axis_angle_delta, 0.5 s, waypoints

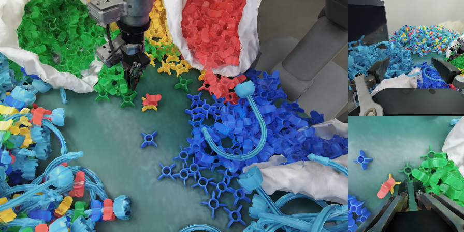R 672 -191 51, 27 4 -96, 14 -99 0, 13. L 418 339 387, 93 -26 -26, -26 -96 2, 88. Camera 801 144 541, -28 -35 -89, -76 65 -2

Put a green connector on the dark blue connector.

right position: 0.6 0.0 -3.5; rotation: -0.85 0.42 -0.31 0.2; gripper: 1.3
